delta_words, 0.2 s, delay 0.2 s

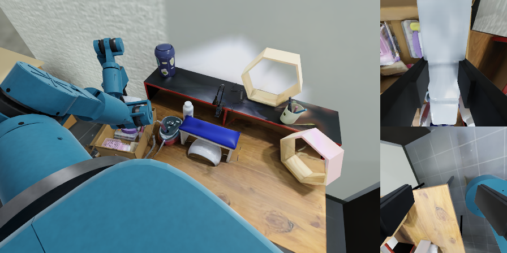R 563 631 -62, 18 96 20, -63 27 -73, 72. L -347 645 735, 3 99 12, 26 -13 96, 28. Base. Head 43 50. Camera 886, 1 77 64, 100 -1 0

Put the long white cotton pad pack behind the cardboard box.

R right 0 L right 57 down 1 away 88 tipaway 16 cw 8 tipright 5 close 6 B500500500
